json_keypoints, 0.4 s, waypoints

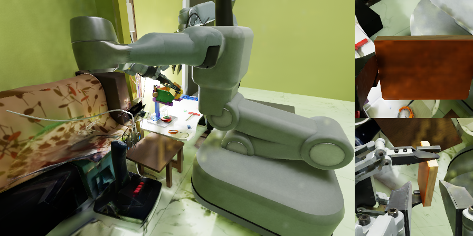R 229 13 367, -5 50 -86, -50 -76 -42, 27. L 199 55 300, -52 -63 -57, -76 65 -3, 79. Camera -223 800 567, 44 -77 -46, -87 -49 -1
{"right": {"points": [234.6, -47.9, 470.7, 240.4, 30.5, 377.1, 217.1, -5.0, 357.6]}, "left": {"points": [261.4, 131.5, 368.9, 161.1, 87.7, 299.1, 236.3, 23.2, 301.9]}}

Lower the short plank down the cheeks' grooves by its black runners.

{"right": {"points": [234.7, -48.1, 470.6, 240.6, 30.5, 377.1, 217.0, -5.5, 357.3]}, "left": {"points": [274.6, 130.3, 371.0, 189.7, 61.0, 314.3, 236.9, 28.0, 313.2]}}
